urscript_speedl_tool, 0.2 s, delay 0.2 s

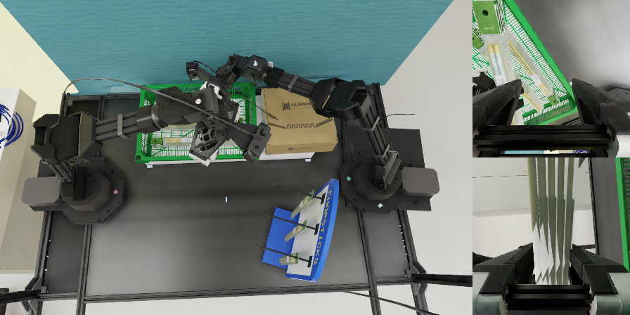R -97 800 373, -48 13 -87, 8 99 10, 27. L -48 722 285, -2 100 0, -47 -1 -88, 53. Camera 1032, 0 95 33, 100 0 0

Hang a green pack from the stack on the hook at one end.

speedl(in_tool([0.000, 0.000, 0.000, 0.00, 0.00, 0.00]), a=5) # right
rq_move(145) # right
speedl(in_tool([0.000, -0.094, 0.044, 0.00, 0.00, 0.00]), a=5) # left
rq_move(9) # left
